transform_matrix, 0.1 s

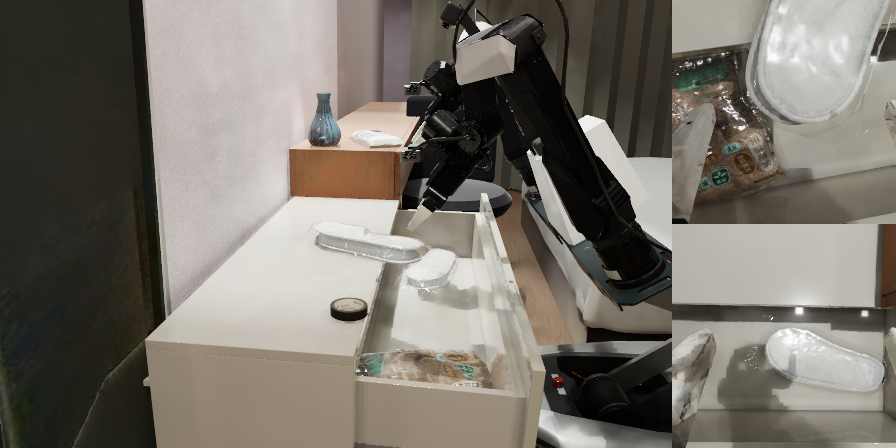R 290 -254 472, 63 -5 -77, -4 -100 3, 101. L 288 133 378, 56 -19 -81, -20 -98 9, 100. Camera 321 1316 699, 11 -95 -28, -99 -11 -1
right matrix: 0.774 -0.037 0.632 0.290 -0.008 -0.999 -0.049 -0.254 0.633 0.033 -0.773 0.472; gripper: 0.101
left matrix: 0.808 -0.196 0.555 0.288 -0.107 -0.976 -0.188 0.133 0.579 0.092 -0.810 0.378; gripper: 0.100

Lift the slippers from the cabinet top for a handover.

right matrix: 0.805 0.070 0.590 0.280 0.072 -0.997 0.019 -0.221 0.589 0.027 -0.808 0.465
left matrix: 0.766 -0.317 0.559 0.300 -0.218 -0.947 -0.237 0.126 0.604 0.059 -0.795 0.372; gripper: 0.101
